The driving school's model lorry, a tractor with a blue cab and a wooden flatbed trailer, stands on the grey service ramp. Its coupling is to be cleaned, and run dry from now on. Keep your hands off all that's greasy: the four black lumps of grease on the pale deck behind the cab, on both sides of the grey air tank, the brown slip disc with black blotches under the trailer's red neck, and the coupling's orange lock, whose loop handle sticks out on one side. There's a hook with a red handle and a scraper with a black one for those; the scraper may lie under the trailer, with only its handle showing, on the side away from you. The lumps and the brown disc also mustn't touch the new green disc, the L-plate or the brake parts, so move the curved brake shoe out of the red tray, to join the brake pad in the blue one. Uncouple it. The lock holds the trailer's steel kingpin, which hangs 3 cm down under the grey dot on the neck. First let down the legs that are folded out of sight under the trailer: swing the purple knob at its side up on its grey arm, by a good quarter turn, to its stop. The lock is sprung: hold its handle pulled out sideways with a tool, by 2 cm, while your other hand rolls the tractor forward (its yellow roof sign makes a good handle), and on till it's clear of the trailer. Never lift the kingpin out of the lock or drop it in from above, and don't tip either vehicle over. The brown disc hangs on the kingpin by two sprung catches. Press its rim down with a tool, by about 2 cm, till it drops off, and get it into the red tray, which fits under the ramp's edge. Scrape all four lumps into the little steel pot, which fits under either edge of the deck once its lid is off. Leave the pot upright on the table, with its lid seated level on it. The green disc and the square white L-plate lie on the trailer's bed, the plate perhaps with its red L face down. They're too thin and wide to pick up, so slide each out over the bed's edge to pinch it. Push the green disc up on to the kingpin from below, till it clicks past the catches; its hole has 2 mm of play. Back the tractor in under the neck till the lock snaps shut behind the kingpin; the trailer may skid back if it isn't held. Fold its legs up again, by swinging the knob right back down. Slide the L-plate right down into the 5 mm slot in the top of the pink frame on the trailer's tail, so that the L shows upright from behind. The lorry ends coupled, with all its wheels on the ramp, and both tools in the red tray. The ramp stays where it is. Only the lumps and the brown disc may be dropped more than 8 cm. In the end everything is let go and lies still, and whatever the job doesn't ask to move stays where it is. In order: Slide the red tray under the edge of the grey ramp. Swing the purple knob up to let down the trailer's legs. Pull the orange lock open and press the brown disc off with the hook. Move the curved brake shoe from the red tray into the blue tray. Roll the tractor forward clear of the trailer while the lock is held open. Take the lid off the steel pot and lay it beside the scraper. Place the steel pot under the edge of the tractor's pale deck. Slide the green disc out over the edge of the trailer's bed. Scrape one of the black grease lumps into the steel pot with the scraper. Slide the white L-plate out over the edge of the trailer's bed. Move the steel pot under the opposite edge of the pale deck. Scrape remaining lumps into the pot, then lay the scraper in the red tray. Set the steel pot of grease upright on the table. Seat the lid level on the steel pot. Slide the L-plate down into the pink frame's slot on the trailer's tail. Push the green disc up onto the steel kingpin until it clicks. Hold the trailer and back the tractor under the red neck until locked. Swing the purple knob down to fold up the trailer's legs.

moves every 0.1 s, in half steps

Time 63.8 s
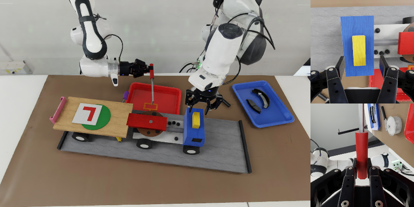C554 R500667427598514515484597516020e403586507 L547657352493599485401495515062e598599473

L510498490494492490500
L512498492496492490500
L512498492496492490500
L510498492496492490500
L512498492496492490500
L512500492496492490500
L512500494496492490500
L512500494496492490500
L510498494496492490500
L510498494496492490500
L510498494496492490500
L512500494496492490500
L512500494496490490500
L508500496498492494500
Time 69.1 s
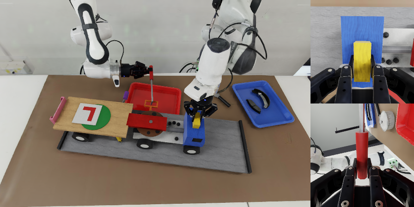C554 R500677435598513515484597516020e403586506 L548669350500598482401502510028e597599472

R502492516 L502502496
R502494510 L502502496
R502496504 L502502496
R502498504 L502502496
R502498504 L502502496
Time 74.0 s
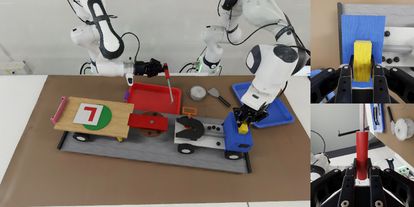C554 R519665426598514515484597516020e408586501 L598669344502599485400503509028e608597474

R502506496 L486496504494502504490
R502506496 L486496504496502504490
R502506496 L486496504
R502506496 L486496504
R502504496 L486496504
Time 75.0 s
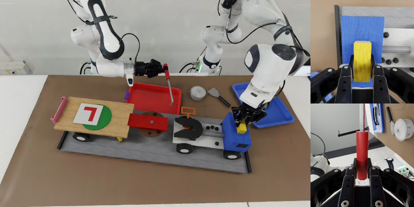C554 R519665425598514515484597516020e408586501 L596669344499598482401501510028e608596475

L500496502
L504496502
L508496502
L508496502
L510496502
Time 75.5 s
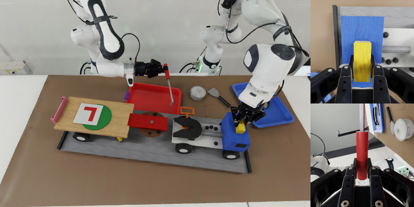C554 R519665425598514515483597516020e408586501 L595669344499598482401501510028e608596476

L510496502
L510496502500500498530
L510496502500500498530
L510496502500500498530
L510498502500500498522
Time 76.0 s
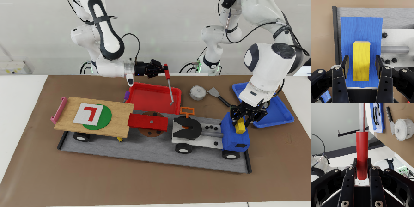C554 R519665425598514515484597516020e408586500 L594668344498598482401500511053e608596476

L512478504502500498509
L512456508
L512432516506498498500
L511412522508496496500
L512432516508496496500
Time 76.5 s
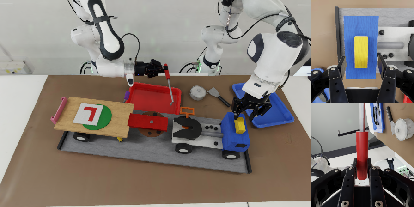C554 R519665425598514516484597516020e408586500 L594658347498598482401500511058e608594479

L505470536512490496495
L500508556516484496495
L496530578520478495500
L498528566516482494500
L500532574516482494500
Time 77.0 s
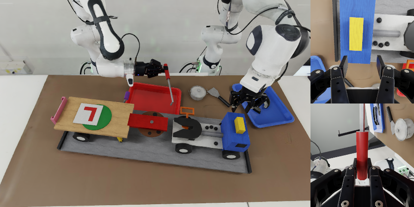C554 R519665425598514516484597516020e408586500 L592657355499599489400499506053e608593482

L502536582516482494500
L501544592518482495500
L502536576514484494500
L498538578514486494500
L496540582514486494500
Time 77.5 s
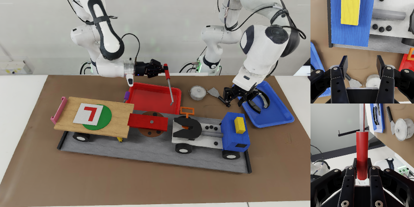C554 R519665425598514516484597516020e408586500 L590664368499600497400499501053e608591489

L491546590514486494500
L494536572512488494500
L494538574512490496494
L492540574512490496494
L490548582512490496495
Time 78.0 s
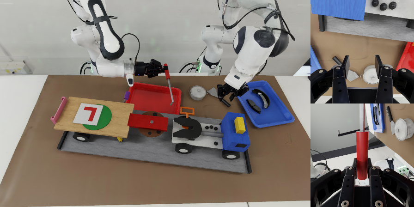C554 R519665425598514516484597516020e408586500 L588672382500600505400500498047e608589496

L492538566510490496500
L490538566508492496500
L488540568508494496500
L484546576510494496500
L488536560506494494500
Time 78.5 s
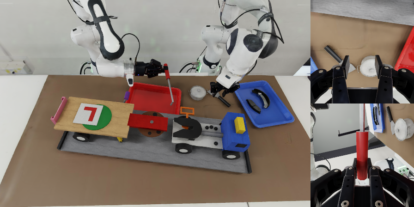C554 R519665425598514516484597516020e408586500 L584680394499599512400499499047e608588501

L488538562506494494500
L486540564506496494500
L482546573508498496500
L488536558506496496500
R488506498496504498490 L488536560506498496500
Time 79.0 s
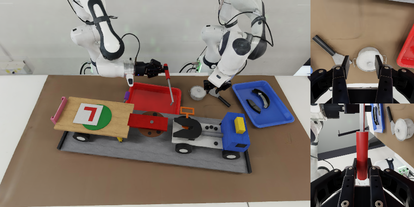C554 R519665425598514516484597516020e408586500 L581688406499598518400499501047e609587506

R476510495490508496490 L486538564506498494500
R464512495488512494490 L482544572506500494500
R468508495490512494490 L486534556504500494500
R464498489490516488490 L486534558504500494500
R464490485488518484490 L488530556504498494500
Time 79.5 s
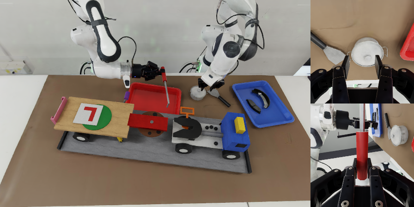C554 R516669424598514512485598510020e408586500 L577696417500597522400499504047e609587509

R462486483489518482490 L486530556502498496500
R464486483490518484490 L489526550502498496500
R468484487492516486490 L491520540
R476488489494514488490 L495514532500496494500
R480490491496512490490 L495510526500496494500
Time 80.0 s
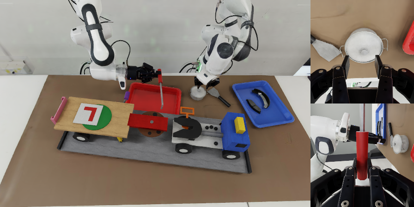C554 R511669420600507504493600503020e407586500 L575702426500597525400499506047e609587513

R484492492496512490490 L495508522500496494500
R486494492498510490490 L495506518498496494500
R486496492498510490490 L496504516498494494500
R488498490498510490490 L496504516498494494500
R488500488498510490490 L496504516498494494500
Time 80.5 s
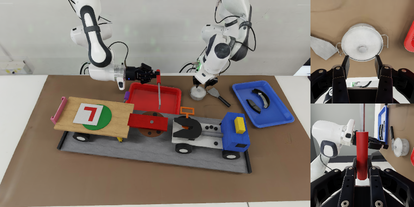C554 R509670419600503501497600501020e407586500 L574704430501597526400499507047e609587514

R490500488500510492490 L498502514498496494500
R492500490500508494490 L498498508498494494500
R494498492502506494490 L500494504498494494500
R496496494502506494490 L500494500498494494500
R496494494502506494490 L500494500498494496500
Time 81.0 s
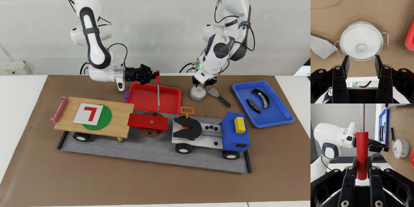C554 R508670418600502500498600500020e408587499 L573705431501596526400499507047e609587515

R496494494502506494490 L500494500498494496500
R496494494502506494490 L500494500498494494500
R496494494500506496490 L502494498498496494500
R496496494500506496490 L502494498498496494500
R496496494502506496490 L502494498498496494500
R496496494502506496490 L502494498498496494500
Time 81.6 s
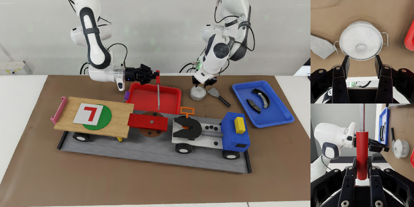C554 R508670418600502500498600500020e408587498 L573705431501596526400499507047e609587515

R496496494502506496490 L502494498498496494500
R496496494502506496490 L502494498498496494500
R496496494502506496490 L504494498
R496496494502506496490 L506496498
R496496496502506496490 L508496498
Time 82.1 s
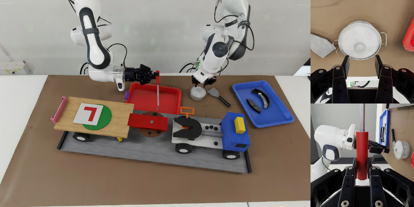C554 R508670417600501498499600501020e408587498 L572704431501597526400500505047e609587516

L508498498
R500498504 L508498498
R502496504 L508498498
R504496504 L508498498
R504496504 L508498498
R504496504 L508498498
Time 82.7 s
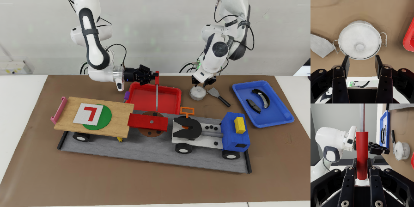C554 R508670417600501497499600501020e408587498 L572704431501597525400500504047e609587516

R504496506 L508498498
R504496506 L506498498
R504496506 L504498498
R504498506
R504498506
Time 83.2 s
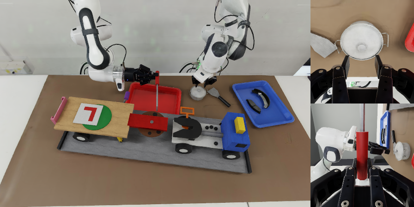C554 R508670417600500497500600501020e408587498 L573704431503597525400502505047e609587516

R502498504
R500498504
R500498504
R500498504
R502498504
R502498504
R502496504
R500498502
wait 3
R500498502
R486502506 L500518502
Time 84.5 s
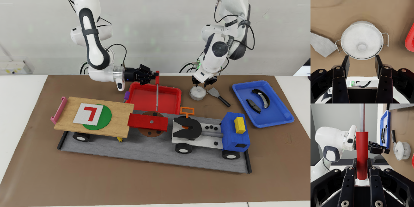C554 R508670417600500497500600501020e407587498 L573704431503597525400502505047e609587516

R472508507 L500534504
R470520507 L502552508
R474526509 L502564508
R482524509 L500560506500500502500
R490528508 L500554504
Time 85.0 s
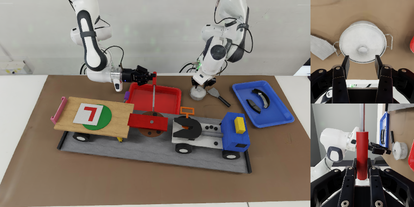C554 R504673418600499495501600501020e407587498 L574709432503597526400502505047e609587514

R494532504 L498544502
R496534500 L496538500
R498530498 L496532500
R498528498 L496528500
R498526496 L496524498
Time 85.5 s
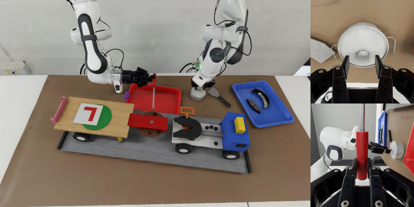C554 R504677419600499495501600500020e408587495 L574712433503596526400502505047e608587512

R496526494 L496520498
R498528494 L496520498
R498526494 L496520498
R498522494 L496520498
R498516494 L496520498
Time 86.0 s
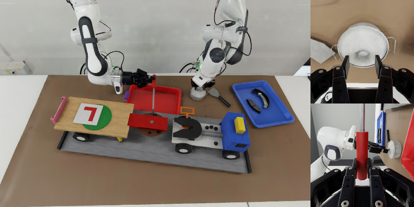C554 R504680419600500496500600501020e409587493 L574713433503597526400502505047e608587512

R498510492 L496520498
R498506492 L496518500
R498504492 L496512502
R498504492 L496506502
R498504492 L496500502500502504460
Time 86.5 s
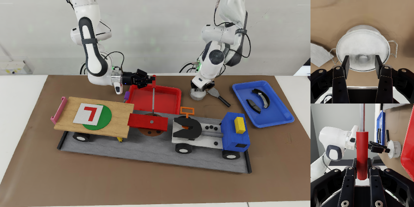C554 R504680419600500496500600501020e409587492 L574715432503597526400502504046e608587511

R498504492 L496496502500502504460
R500506494 L496496502500502504460
R502506500 L496496502500502504470
R504504502 L496496502500502504482
R504502506 L496496502500502504482
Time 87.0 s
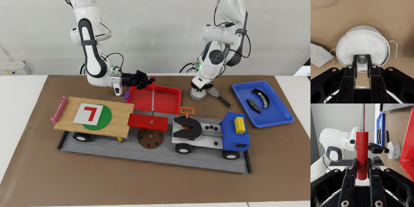C554 R503680417600499496501600501020e410588491 L574715432503597526400502505018e608587511

R504502506 L496496502500500504482
R502500506 L496496502
R502500506 L498496502
R502500506 L498496502
R502500506 L498496502
R502500506 L498496502
R502500506 L498496502
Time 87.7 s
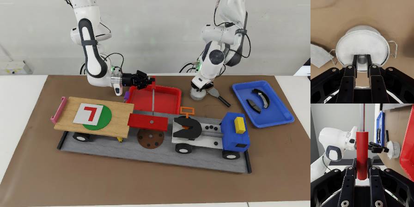C554 R503681418600500496500600501020e410588491 L574715432503597526400501505018e608587511

R502500504 L498496502
L498496502
L500496502
hold
hold
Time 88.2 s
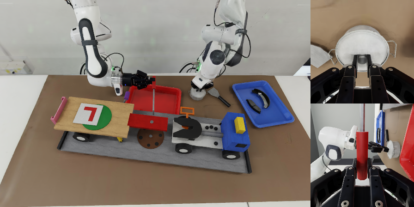C554 R504681418600500497500600501020e410588491 L573715432501597526400500505018e608587511

hold
hold
hold
hold
hold
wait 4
